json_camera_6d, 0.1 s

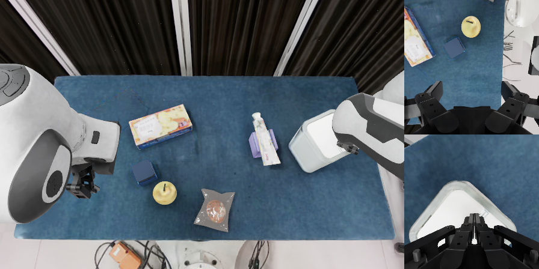R 406 22 747, -1 39 92, -40 84 -36, 1. L -231 75 578, -3 40 92, -4 92 -40, 85. Camera 882, 1 -38 -92
{"right": {"position": [0.406, 0.022, 0.747], "rotation": [0.917, 0.370, -0.149, -0.399, 0.844, -0.358], "gripper": 0.001}, "left": {"position": [-0.231, 0.075, 0.578], "rotation": [0.999, 0.052, 0.009, -0.044, 0.917, -0.396], "gripper": 0.085}}

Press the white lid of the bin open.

{"right": {"position": [0.402, 0.027, 0.733], "rotation": [0.921, 0.362, -0.144, -0.390, 0.848, -0.358], "gripper": 0.000}, "left": {"position": [-0.231, 0.075, 0.578], "rotation": [0.999, 0.052, 0.009, -0.044, 0.917, -0.396], "gripper": 0.085}}
